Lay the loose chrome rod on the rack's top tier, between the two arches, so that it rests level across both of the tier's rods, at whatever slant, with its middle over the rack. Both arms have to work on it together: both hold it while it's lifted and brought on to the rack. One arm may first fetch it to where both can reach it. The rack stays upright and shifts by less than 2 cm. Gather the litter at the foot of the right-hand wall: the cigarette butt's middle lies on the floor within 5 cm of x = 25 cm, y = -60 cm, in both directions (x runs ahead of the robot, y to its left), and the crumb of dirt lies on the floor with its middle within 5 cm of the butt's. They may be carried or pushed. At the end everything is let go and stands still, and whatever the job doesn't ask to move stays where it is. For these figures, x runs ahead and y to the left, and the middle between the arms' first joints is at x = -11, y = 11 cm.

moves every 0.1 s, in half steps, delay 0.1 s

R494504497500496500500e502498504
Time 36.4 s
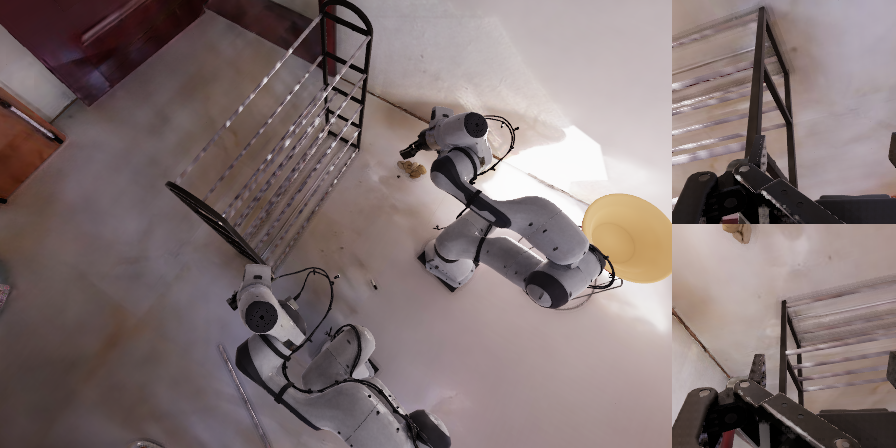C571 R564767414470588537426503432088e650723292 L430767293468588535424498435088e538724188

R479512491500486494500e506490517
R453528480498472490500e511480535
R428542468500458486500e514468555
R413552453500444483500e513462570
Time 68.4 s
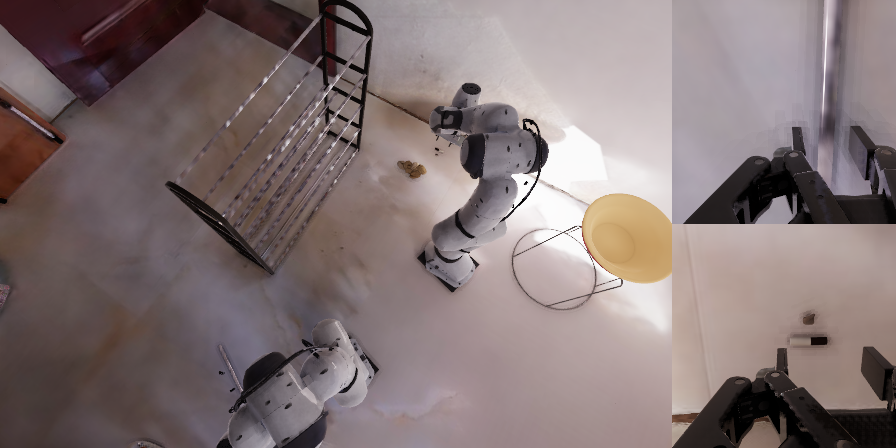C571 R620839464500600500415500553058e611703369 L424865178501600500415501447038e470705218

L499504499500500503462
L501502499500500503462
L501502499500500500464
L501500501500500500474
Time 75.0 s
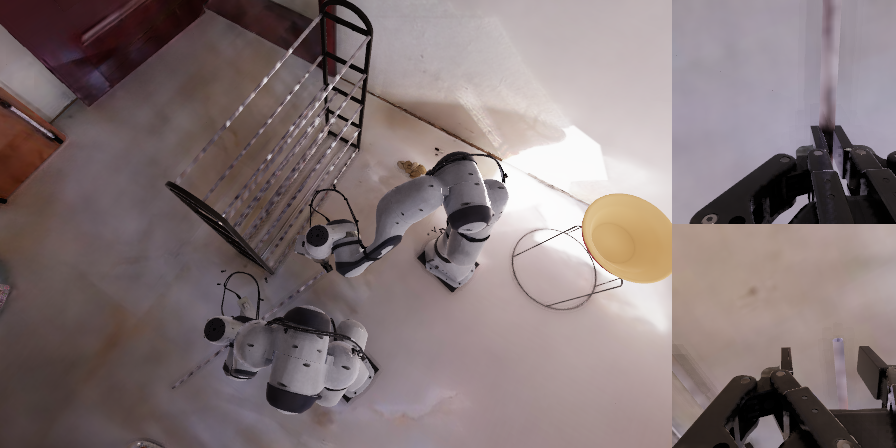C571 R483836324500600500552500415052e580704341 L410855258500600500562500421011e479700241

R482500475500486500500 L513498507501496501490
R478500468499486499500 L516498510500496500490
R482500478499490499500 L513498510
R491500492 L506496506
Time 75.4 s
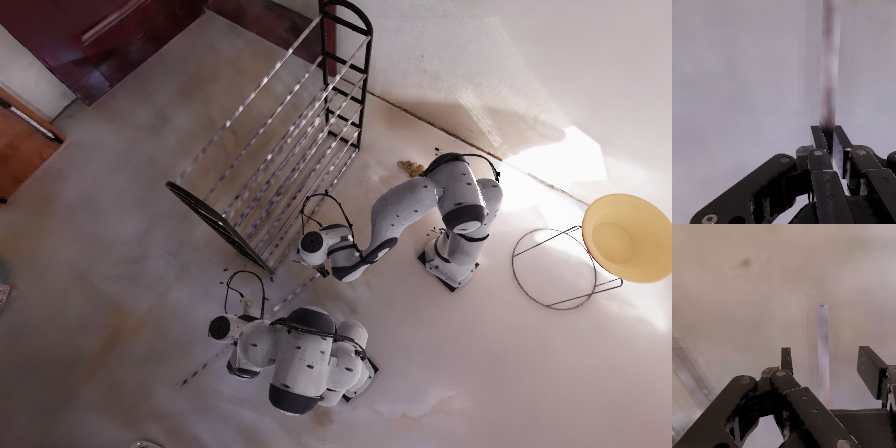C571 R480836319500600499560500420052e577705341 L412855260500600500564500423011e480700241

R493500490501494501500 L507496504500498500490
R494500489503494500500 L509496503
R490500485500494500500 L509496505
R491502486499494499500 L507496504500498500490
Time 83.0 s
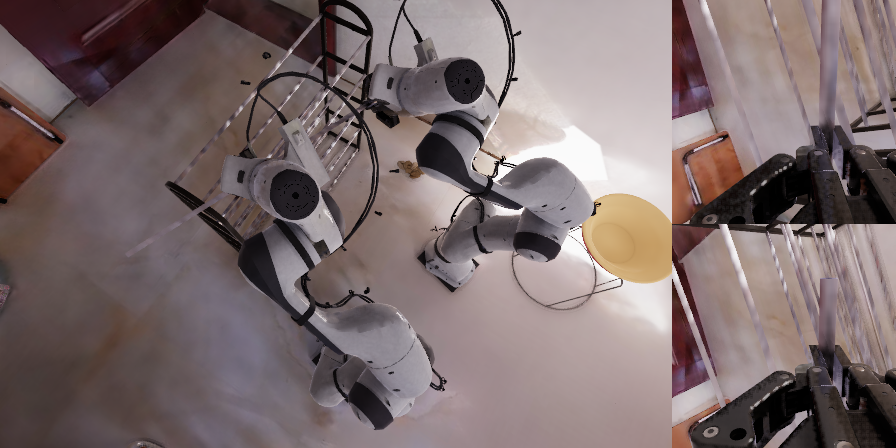C571 R520677394465578552544563436012e628701322 L452676346464578552544563436011e525701234

R501484537503510503490 L489482572503510503490
R499488535501510501490 L488488571503512500490
R499494535501510501490 L488494574503512500490
R501498534500510500490 L488496574501512501490
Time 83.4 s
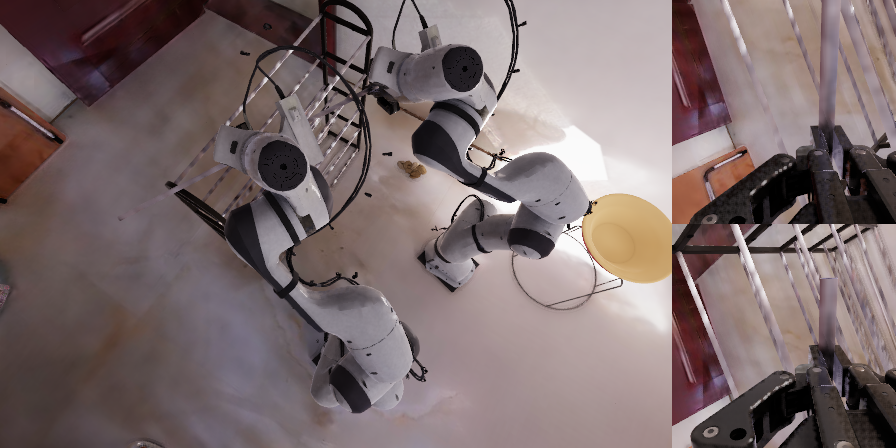C571 R521676402469576556538564434012e625700323 L449675360468576556538564434011e515699241

R501504534499510501490 L488498574500512500490
R498504534499510501490 L488500574500512500490
R497504533500512500490 L486502572501512499490
R497504533500512500490 L488502571501512499490
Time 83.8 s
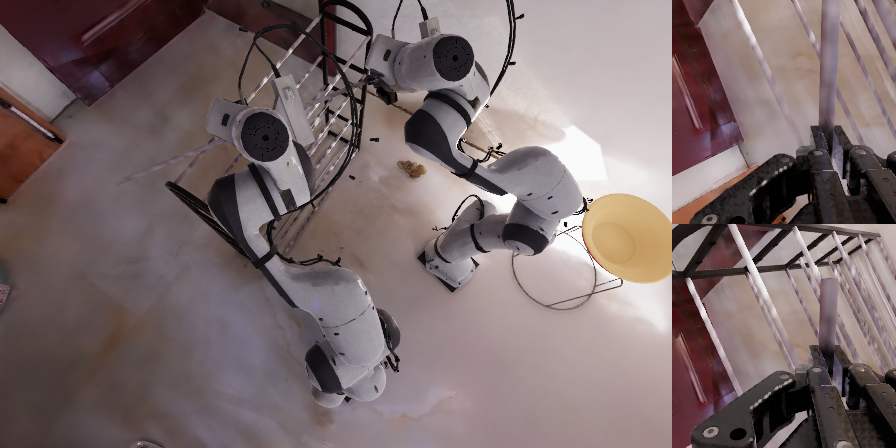C571 R521676409473577558533564431012e622699325 L447675372472577558532564431011e504699248

R495508531500512500490 L488506571501512499490
R497512533500510500490 L490510571501512499490
R498524531500510500490 L493522565500510500490
R498534528500508503490 L494528561500510500490
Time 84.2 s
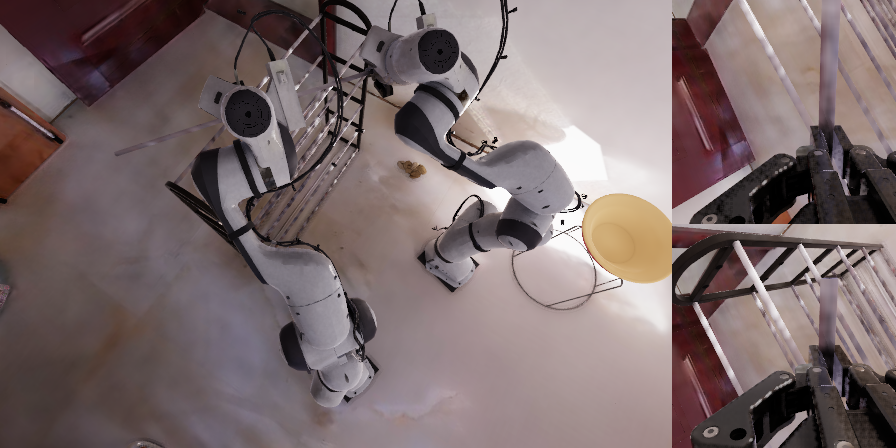C571 R521680417479577560526564428012e620699326 L444680387478577560526564428011e492700256

R499548524501506501490 L498544551500508500490
R502554518 L502552538
R502538507501502501490 L505534518
R500532503 L506528511
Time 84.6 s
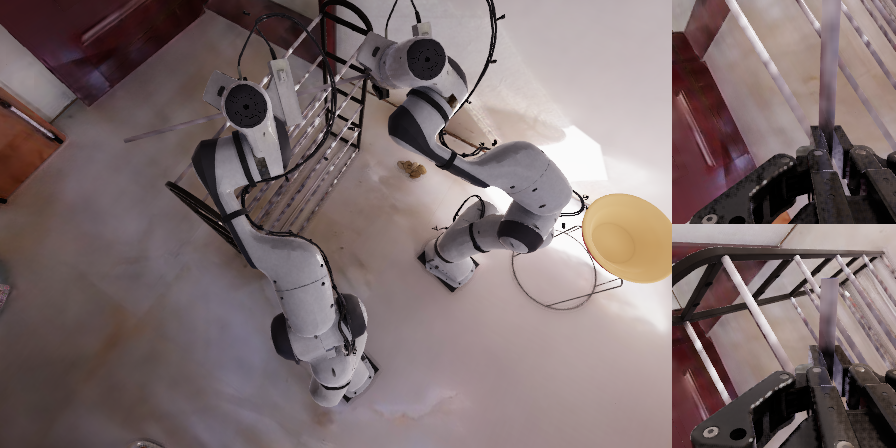C571 R522689421480576561524564427012e622699325 L443688394479577560524564427011e489701257

R500532500 L504530510501502499490
R499540504 L505540513
R499530504 L503528511
R500520500 L507518507
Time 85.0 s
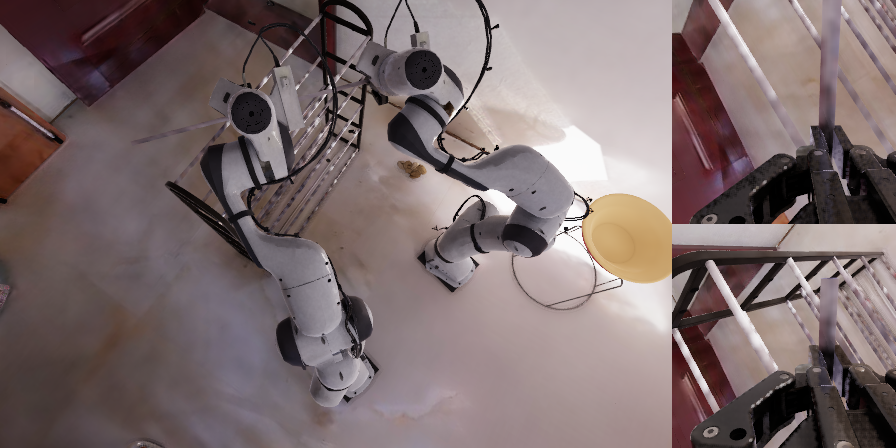C571 R523695422480576562524565427012e624700323 L444694395479577560524564427011e492700255

R500518500 L504516507
R499518499 L503516506
R499516499 L503514506
R499514499 L503510506
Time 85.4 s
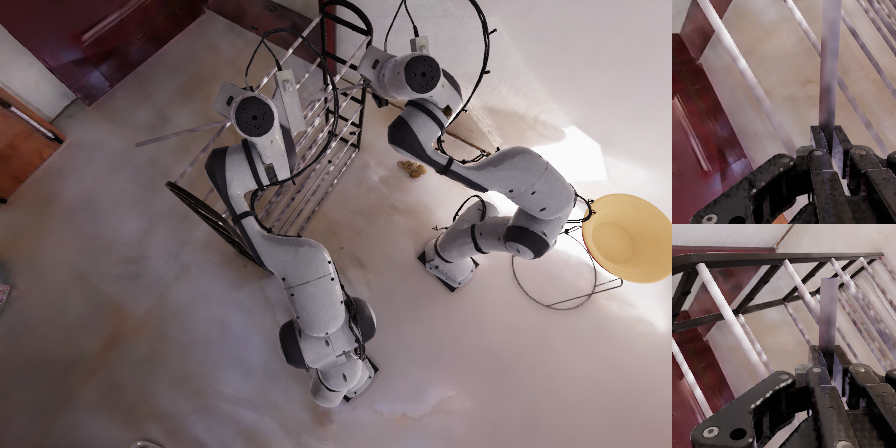C571 R523698423480576562524565427012e626700322 L444697396479577560524564427011e494700255

R497514497 L503510506
R496516496 L503512503
R497510494 L503508503
R497504494 L503502503
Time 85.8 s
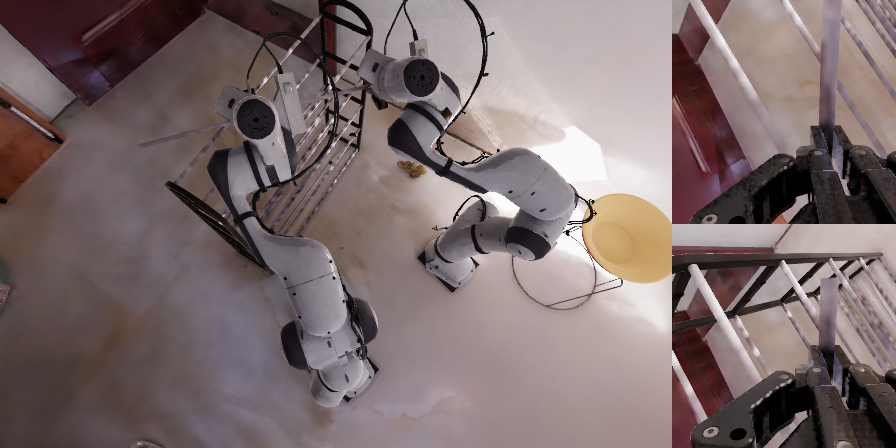C571 R523700423480576562524565428012e626700321 L444699396479577560524564427011e495700254

R497502494 L503498503
R496502496 L503500503
R496502496 L503500503
R497502497 L503500503
R497502497 L503498503
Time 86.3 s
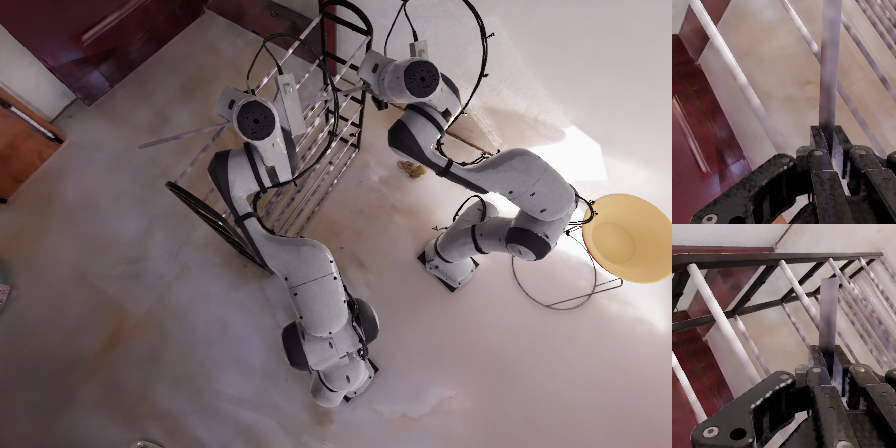C571 R523700423480576562523565428012e626701321 L444699396480577561524564427011e495699254

R497502497 L503498503
R497502497 L503498503
L503498503
L503498503
L503498503
L503498503
L503498503
R497500497499500499526 L504498501501502499526
R498500496499500499526 L504498501501502499526
R498498496500500500525 L503498500501502499525
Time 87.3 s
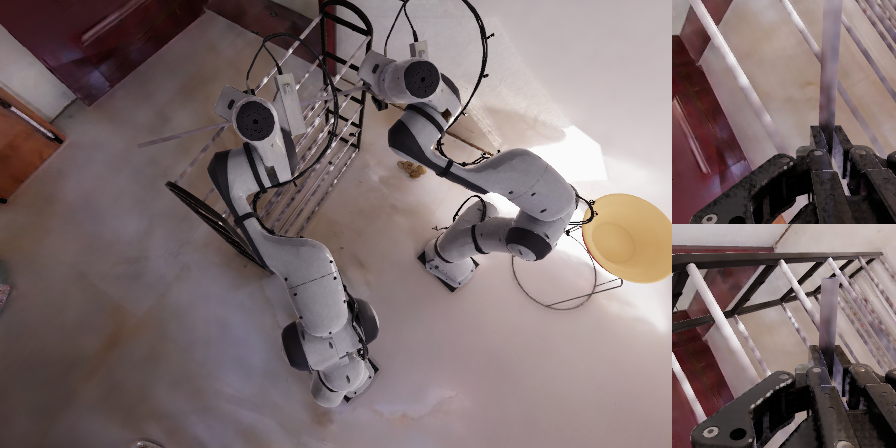C571 R522701421479577561524564427021e627701321 L446699397482576562524565428020e495699254

R510494507500504500516 L488502492497498503516
R509494505500502500507 L493500493499498501507
R507494501 L500498494
R511472488501502499507 L505472483500500500507
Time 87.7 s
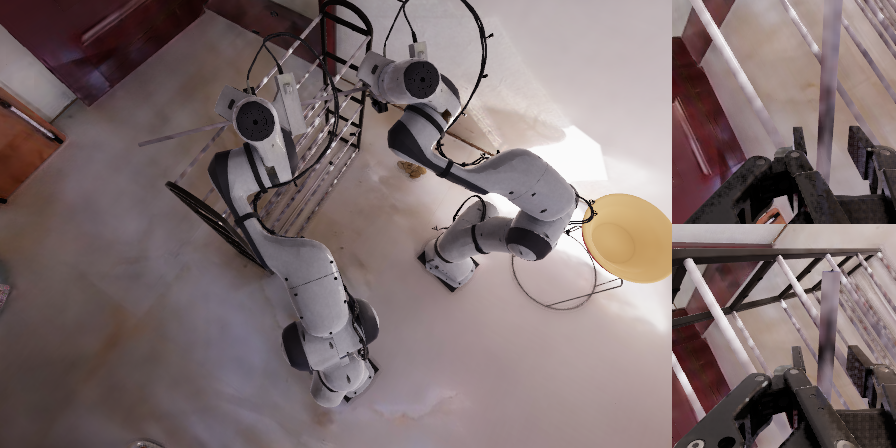C571 R522700422479576561523564427037e626701321 L445698396480576561524565427037e496699253

R515448473501502499507 L508452469500500500507
R520420456500502497516 L512422453500500500516
R523410453499500499510 L516412446499502499510
R519418460499500499515 L513420452499502499515
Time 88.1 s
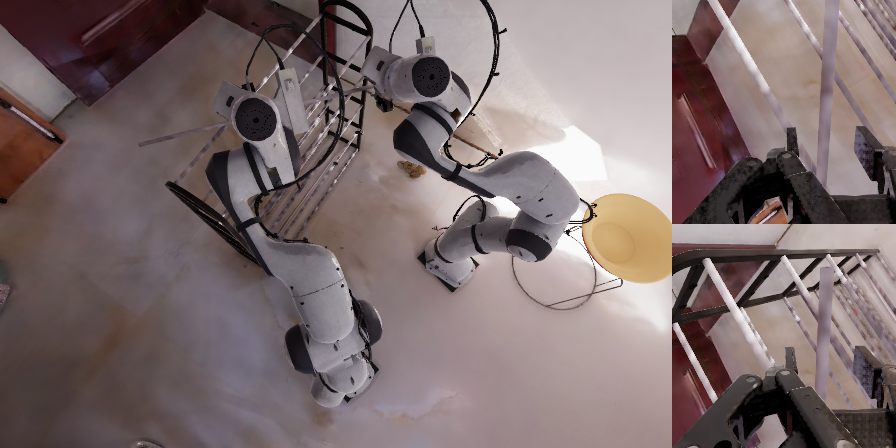C571 R525686413479576561523565428055e625700321 L448685388480576562523565428055e496699253

R515434470499502499506 L508436460499502499507
R508470488500502497505 L501472484500500500506
R506488503 L501492499
R506502508 L500504503
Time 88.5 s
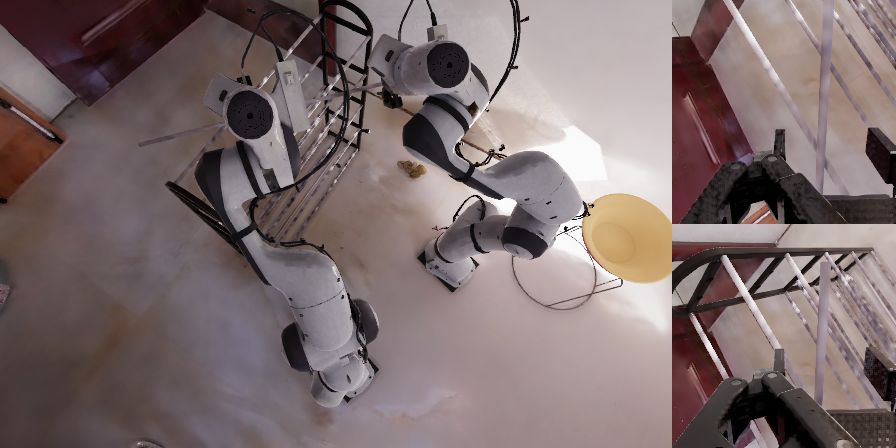C571 R526678409479577561524564427061e623700322 L449676383480576562523565427062e495699254

R506498506
R506498506
R506498506
R504498501
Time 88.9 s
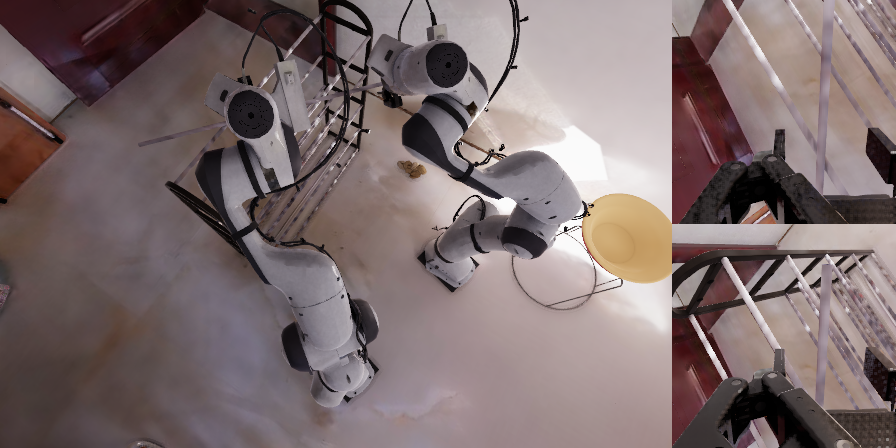C571 R527678409480576561524564427061e623700322 L449677383480576562524565427062e495699254

hold
hold
hold
hold
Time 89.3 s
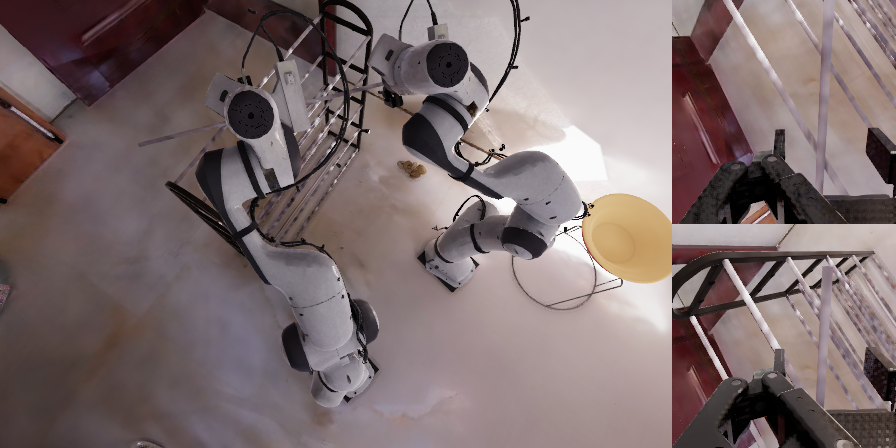C571 R527678409480576561524565427061e623700322 L449677383480576562523565427062e495699254

hold
hold
hold
hold
